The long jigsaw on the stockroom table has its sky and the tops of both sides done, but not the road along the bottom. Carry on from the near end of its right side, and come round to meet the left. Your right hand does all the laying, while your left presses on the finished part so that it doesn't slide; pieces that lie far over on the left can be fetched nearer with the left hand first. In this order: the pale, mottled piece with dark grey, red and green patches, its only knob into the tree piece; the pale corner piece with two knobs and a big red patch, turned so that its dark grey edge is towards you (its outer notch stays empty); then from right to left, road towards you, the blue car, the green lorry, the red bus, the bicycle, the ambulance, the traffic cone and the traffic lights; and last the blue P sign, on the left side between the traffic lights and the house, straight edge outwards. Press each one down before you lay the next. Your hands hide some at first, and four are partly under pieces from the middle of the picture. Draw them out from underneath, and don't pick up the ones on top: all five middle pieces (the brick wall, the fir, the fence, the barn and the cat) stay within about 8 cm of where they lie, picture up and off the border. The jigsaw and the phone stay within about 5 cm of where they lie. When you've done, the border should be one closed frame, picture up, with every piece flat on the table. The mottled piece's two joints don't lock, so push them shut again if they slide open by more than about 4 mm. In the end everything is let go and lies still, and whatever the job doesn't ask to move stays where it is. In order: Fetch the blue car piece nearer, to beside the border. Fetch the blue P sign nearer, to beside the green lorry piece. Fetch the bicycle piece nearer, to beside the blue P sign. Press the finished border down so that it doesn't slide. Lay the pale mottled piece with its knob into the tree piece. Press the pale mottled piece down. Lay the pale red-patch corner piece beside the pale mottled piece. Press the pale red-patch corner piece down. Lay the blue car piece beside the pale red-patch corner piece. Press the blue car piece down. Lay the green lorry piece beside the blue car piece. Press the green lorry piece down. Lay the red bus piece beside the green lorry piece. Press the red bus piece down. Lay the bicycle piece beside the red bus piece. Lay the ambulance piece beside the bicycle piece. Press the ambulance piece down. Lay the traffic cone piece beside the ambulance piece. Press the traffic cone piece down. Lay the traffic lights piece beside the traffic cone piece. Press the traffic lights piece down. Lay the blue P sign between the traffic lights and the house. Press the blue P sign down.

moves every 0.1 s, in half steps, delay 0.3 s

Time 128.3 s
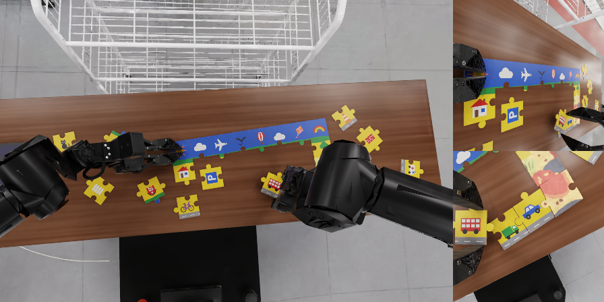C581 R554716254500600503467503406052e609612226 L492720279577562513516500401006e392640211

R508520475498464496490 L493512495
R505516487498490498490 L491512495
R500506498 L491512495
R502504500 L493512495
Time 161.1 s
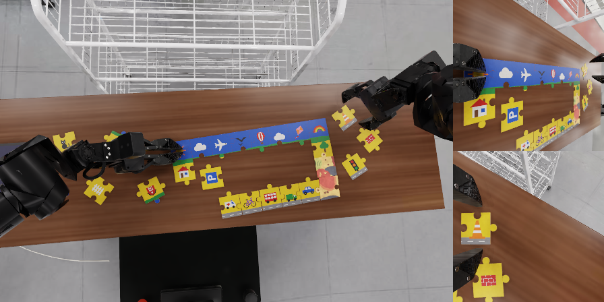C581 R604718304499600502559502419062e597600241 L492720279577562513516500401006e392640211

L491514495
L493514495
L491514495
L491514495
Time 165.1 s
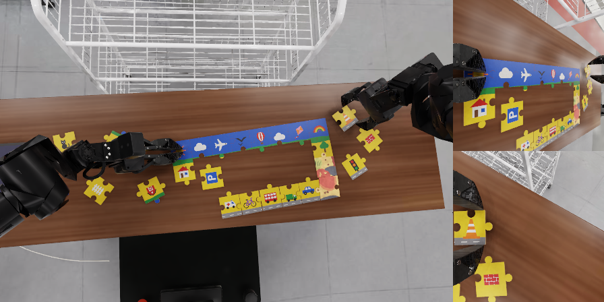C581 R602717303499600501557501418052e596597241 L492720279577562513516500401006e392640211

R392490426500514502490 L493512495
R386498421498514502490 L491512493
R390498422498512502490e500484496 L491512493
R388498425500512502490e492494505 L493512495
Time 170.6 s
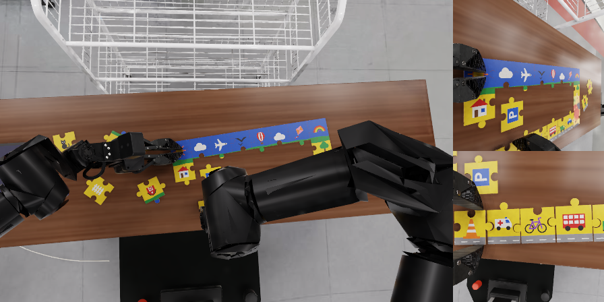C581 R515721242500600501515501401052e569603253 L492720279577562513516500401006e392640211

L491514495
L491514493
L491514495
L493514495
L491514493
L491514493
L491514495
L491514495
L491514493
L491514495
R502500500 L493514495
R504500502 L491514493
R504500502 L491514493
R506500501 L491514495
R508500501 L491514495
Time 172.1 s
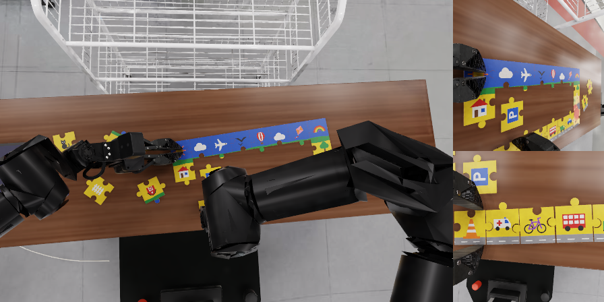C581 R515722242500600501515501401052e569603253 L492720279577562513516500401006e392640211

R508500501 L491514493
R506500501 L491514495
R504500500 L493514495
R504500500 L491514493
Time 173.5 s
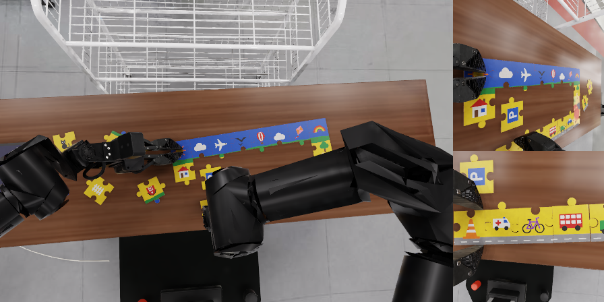C581 R516722242500600501515501401056e570603252 L492720279577562513516500401006e392640211

R496476502 L491512495
R494480503504500500469 L491512495
R492492501506500501469 L491512495
R492504497502498502475 L491514495
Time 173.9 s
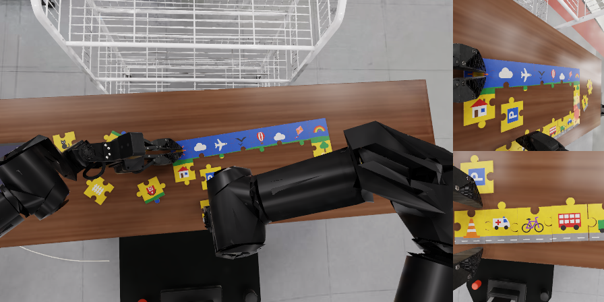C581 R516720242500600501515501401059e571603252 L492720279577562513516500401006e392640211

R495512494498500500490 L491514495
R496512498 L491514495
R496510500 L491514495
R496504500 L491514495
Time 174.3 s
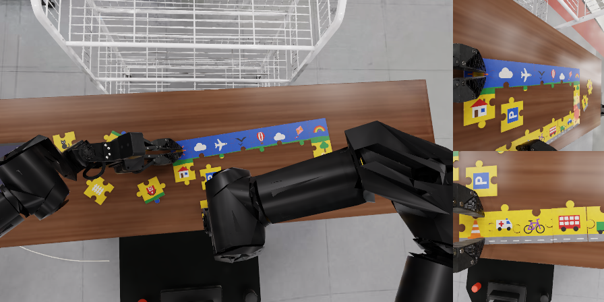C581 R516719242500600504515504401030e570602252 L492720279577562513516500401006e392640211

L491514495
L491514495
L491514495
L491514495
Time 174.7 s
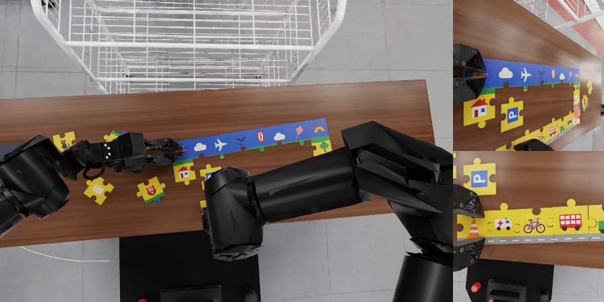C581 R515720242500600503514503401029e570602252 L492720279577562513516500401006e392640211

L491514495
L491514495
L491514495
R498492500 L491514495
R498482500 L491514495
R517472506500496504508 L491514495
R538466514500494504508 L491514495
R573472523498492504515 L491514495
R589478529497490506512 L491512495
R616488531495488507517 L491512495
R622494532497486506512 L491512493
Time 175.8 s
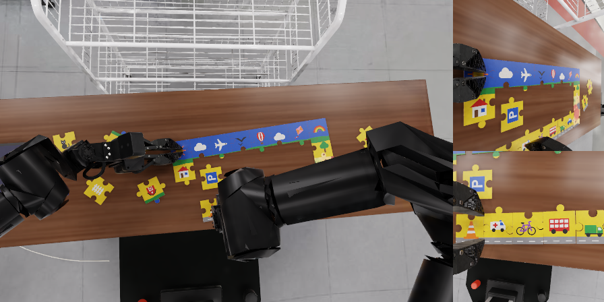C581 R521715244498600503518503402036e578597250 L492720279577562513516500401006e392640211

R632498533497488506517 L491512493
R630498535495488507512e599472406 L491512495
R634498539497490506508 L491514495
R631498541497490508500 L491514495
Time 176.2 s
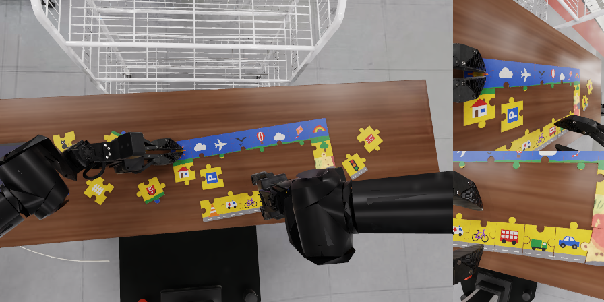C581 R542714251492600499528501404053e599588238 L492720279577562513516500401006e392640211

R631498541497490508500 L491514495
R633498547499490508500 L491514495
R633498545499488508500 L491516495
R635500545499488506500 L491516495
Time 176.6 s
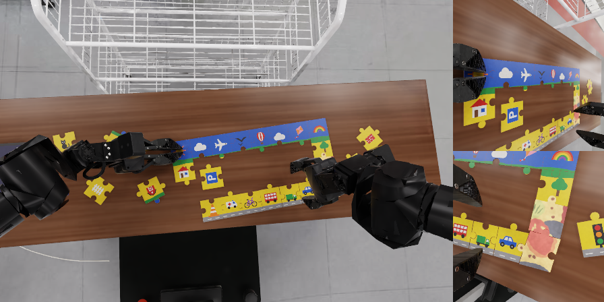C581 R567714257486599494539500408062e615585221 L492720279577562513516500401006e392640211

R627508542499490506500 L491514493
R618516537498490504500 L491512493
R591524529498494502500 L491512495
R568528519498496502500 L491512495
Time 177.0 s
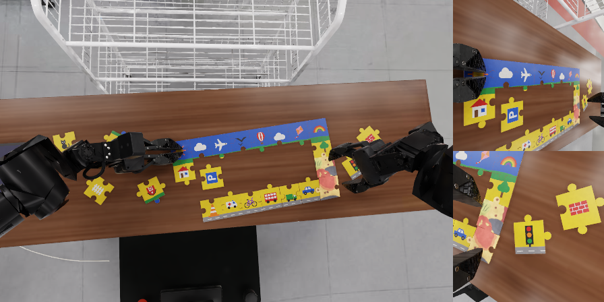C581 R592713265480598491548501412062e619588216 L492720279577562513516500401006e392640211

R533524507 L491512493
R516520502 L491512493
R498510500 L491512495
L491514495
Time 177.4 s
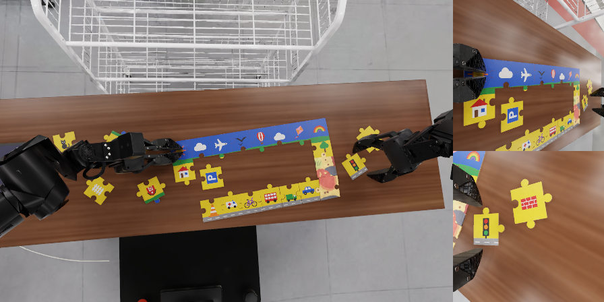C581 R607717270477597489552502415062e615595223 L492720279577562513516500401006e392640211

R496498502 L491514495
R496498502 L491516495
L491516495
L491514493
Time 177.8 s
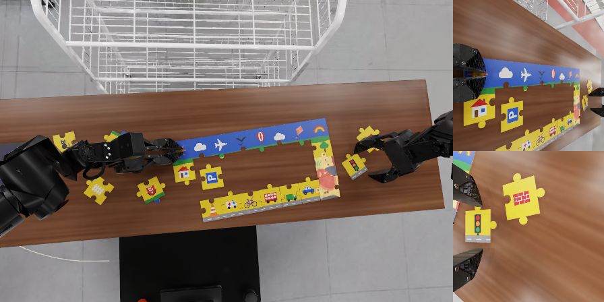C581 R609719270478597488552502415062e613597225 L492720279577562513516500401006e392640211

L491514493
L491512495
L491512495
L491512493
R500502502 L491510493
R500504502 L491510493
R500508502 L491512495
R500512500 L491514495
R500514498 L491516495
R500514498 L493514495
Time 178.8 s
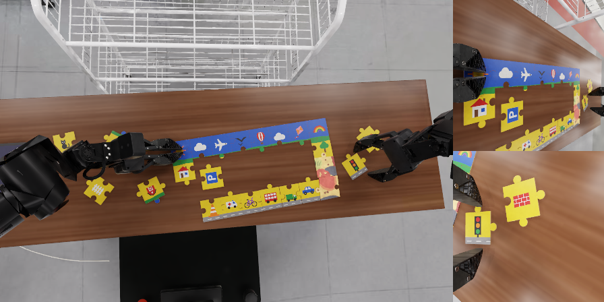C581 R609719271478597489552502415062e613597225 L492720278577562513516500401006e392640211

R500510500 L493514495
R500504500 L491512495
R500500500500500500493 L491512495
R500498500502500500493 L493512495
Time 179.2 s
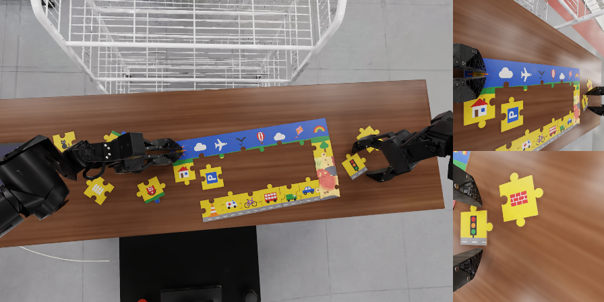C581 R609722271478597489552502415062e612599226 L492720278577562513516500401006e392640211

R500498500500500500489e497492506 L493510495
R502500498500500500492e495494509 L493510495
R502500498500498498488 L493510495
R500500500500500500490 L493508495
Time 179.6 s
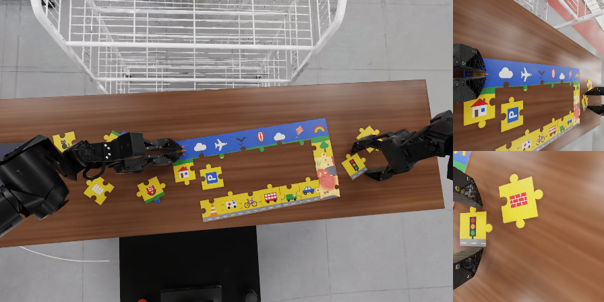C581 R609722271478597489552503415057e612599226 L492720278577562513516500401006e392640211

R498498500500500500492 L493508495
R500496498500500500492 L493508495
R500488500500500500492 L493510495
R502484500 L493510495
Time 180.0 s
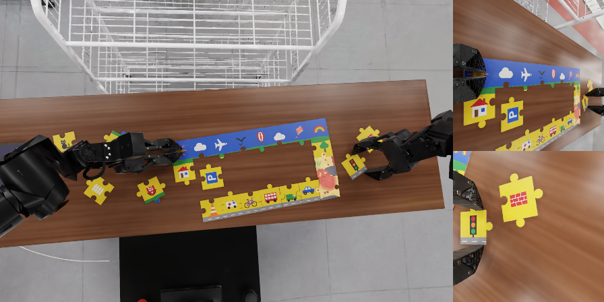C581 R609721271478597489552502415052e612598227 L492720278577563513516500401006e392639211

R500484500 L493510495
R500488498 L493512495
R502494498 L493514495
L493514495
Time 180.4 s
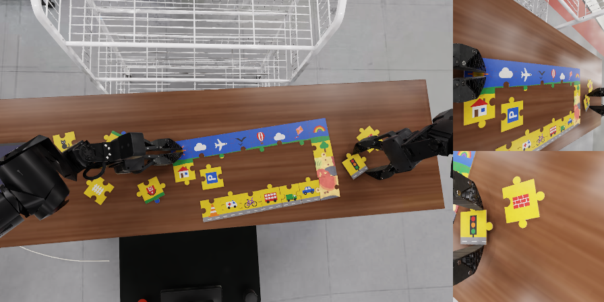C581 R609719271478597489553502415052e612597226 L492720278577563513516500401006e392639211

L491514495
L491512495
L493512495
L493510495
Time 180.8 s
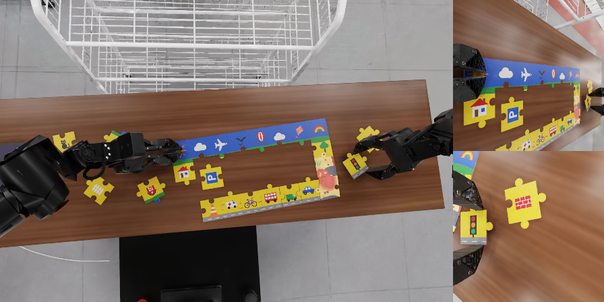C581 R608718271478597489553502415052e613596226 L492720278577562513516500401006e392640211

L493510495
L493510495
R480486496500502500490 L493510495
R459474490500504500490 L493508495
R422468482502506502490 L493508495
R401470476502510502490 L493508495
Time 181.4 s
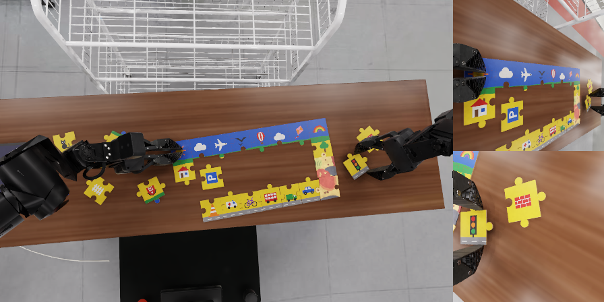C581 R609718271478597489552502415052e613595225 L492720278577562513516500401006e392639211

R374480466500510502490e527484451 L493510495
R366490465500510502490e521498466 L493510495
R358494462500510504490 L493512495
R362494461500510504490 L493512495
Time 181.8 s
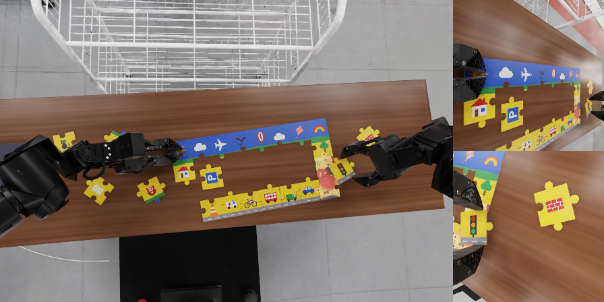C581 R595714267479597491546501411052e617587218 L492720278577563513516500401006e392639211

R363496459500510502490 L493514495
R365498457500510502490 L493512495
R367498455498508500490 L491512495
R369500455498508500490 L493512495
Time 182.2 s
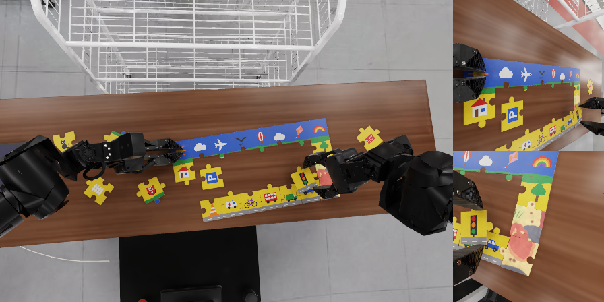C581 R569713260478597494537502407052e617587217 L492720278577563513516500401006e392639211

R367500455500508502490e443526570 L493512495
R369502453498510502490e436538569 L493510495
R367502453498510502490 L493510495
R365504457500508502490 L493510495
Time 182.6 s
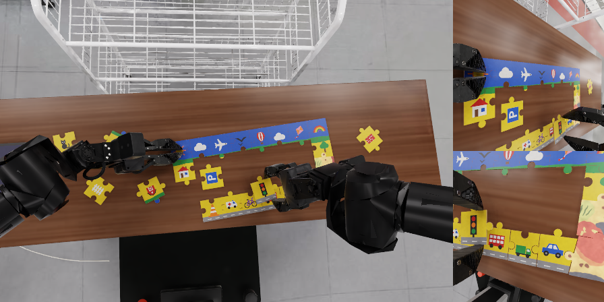C581 R543712253477597497528503404052e608587230 L492720278577562513516500401006e392639211

R377514458498508500490 L493510495
R388524465498508500490 L493510495
R413528474500506502490 L493510495
R436528480500504502490e449554515 L493508495
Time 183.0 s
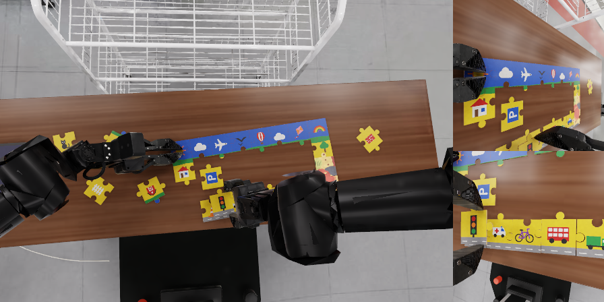C581 R518713245477597498519503402052e593595243 L492720278577562513516500401006e392639211

R471524489e476538504 L493508495
R485516493 L493510495
R496508500 L493510495
R498504500 L493510495
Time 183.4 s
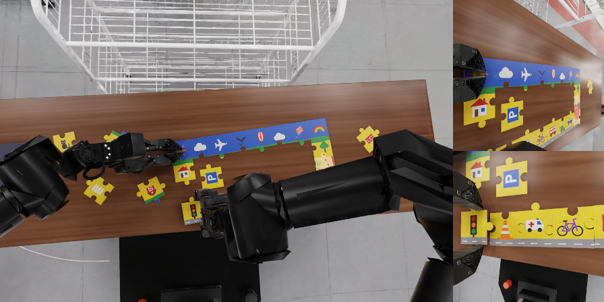C581 R503718240477597500515503401052e580605249 L492720278577563513516500401006e392639211

L493512495
L493512495
L493512495
L493512495
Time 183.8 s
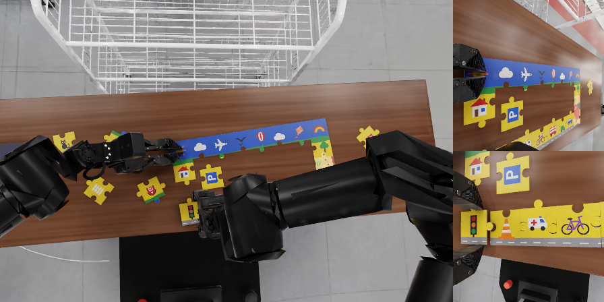C581 R502720240477597500515503401052e579607249 L492720278577563513516500401006e392639211

L493512495
L493512495
R500502498 L493512495
R500506498 L493512495
R500506498 L493512495
R500504498 L493512495
R500502500 L493512495
R500504500 L493512495
L493512495
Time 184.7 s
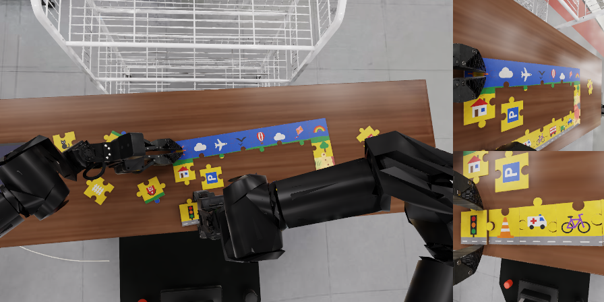C581 R502721239476597499515503401052e579608249 L492720278577563513516500401006e392639211

R500504500 L493512495
L493512495
R500502498 L493512495
R498502498 L493512495
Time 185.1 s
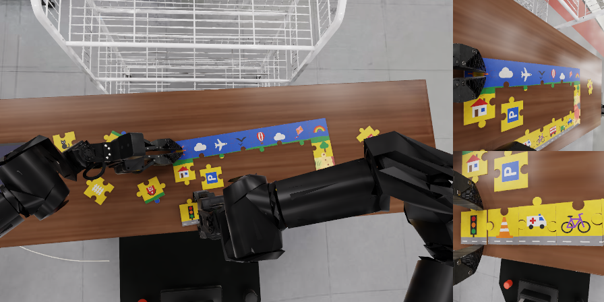C581 R502721240476597499515503401052e579608249 L492720278577563513516500401006e392639211

L493510495
L493510495
L493510495
L493510495
L493510495
L493510495
L493510495
R500500498498500500514 L493510495
R500498500498500500508 L493510495
R500496502500500500506 L493510495
R500496502 L493510495
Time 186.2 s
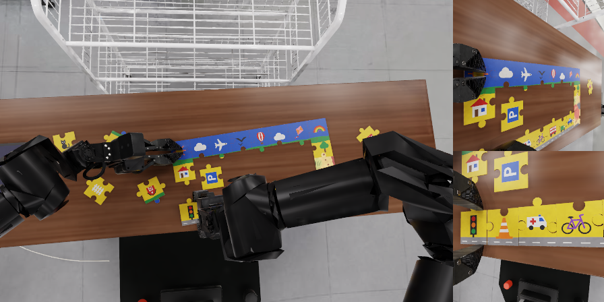C581 R502722240476597499515503401052e579608249 L492720278577563513516500401006e392639211

R500486502 L493510495
R502476500 L493510495
R500480504502500502469 L493510495
R500492504502500502469 L493510495
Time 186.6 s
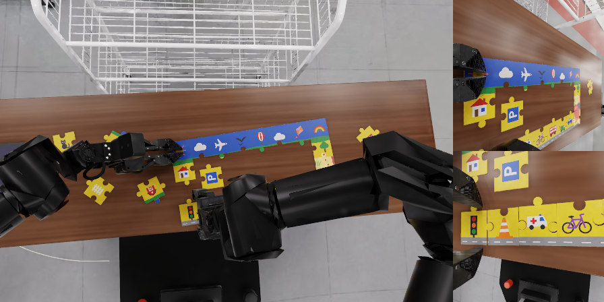C581 R502721239476597499515502401059e579608249 L492720278577563513516500401006e392639211

R502504500500500500475 L493510495
R500510500500500500490 L493510495
R500512500 L493510495
R500508500 L493510495
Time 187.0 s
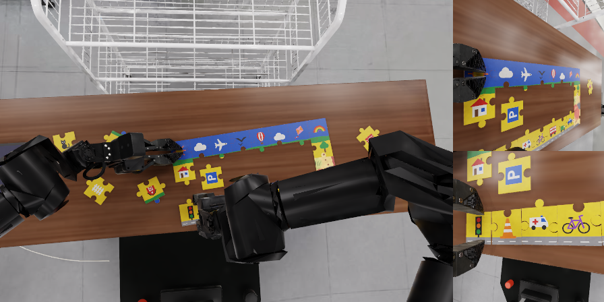C581 R502719240476597500515503401035e579607249 L492720278577563513516500401006e392639211

L493510495
L493510495
L493510495
L493510495
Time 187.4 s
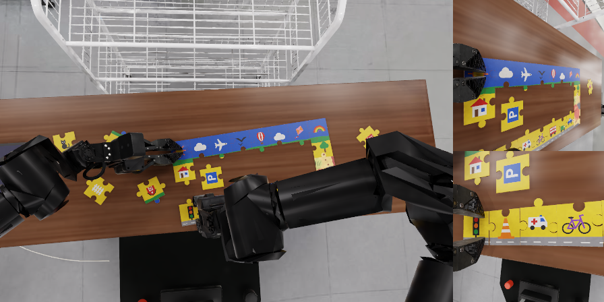C581 R502720240476597500515503401029e579607249 L492720278577563513516500401006e392639211

L493510495
L493510495
L493510495
L493510495
R500492500 L493510495
R500482500 L493508495
R510474515500500496510 L493508495
R517472532501500492510 L493510495
R530482555502500484520 L494510497
R537492571504500480515 L494512497
R540496580504500478521 L493512495
R542496578504500478515 L491512495
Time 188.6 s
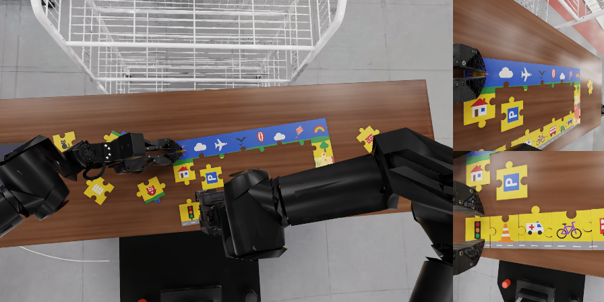C581 R504716243480598499515502401037e578603250 L492720278577563513516500401006e392639211

R533504565504500481510 L494510497
R527514548503500486500 L494510497
R516516523501500492500 L493510495
R507514509 L493510495
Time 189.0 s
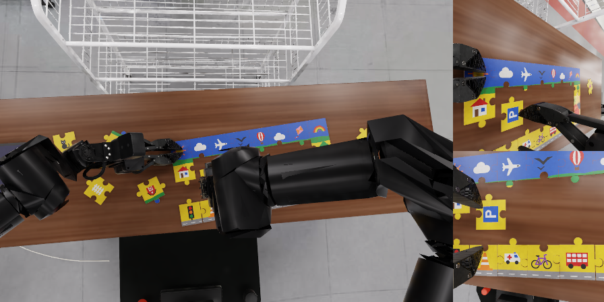C581 R512716257495600501516502401058e573598252 L492720278577563513516500401006e392639211

R502508500 L493510495
L493510495
L493508495
L493508495
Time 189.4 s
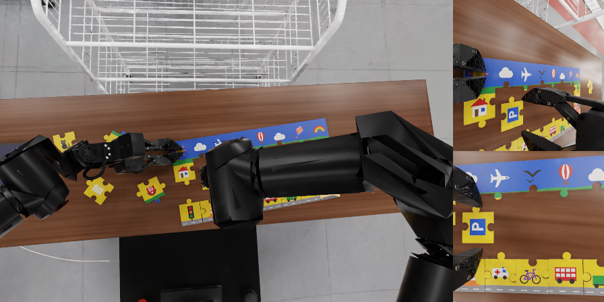C581 R514719261500600502516502401060e569599253 L492720278577563513516500401006e392639211

L494510497
L494510497
L493510495
L493510495
R500508500 L494510497
R500516502 L494510497
R500520500 L493510495
R502516498 L493510495
R500510498 L494510497
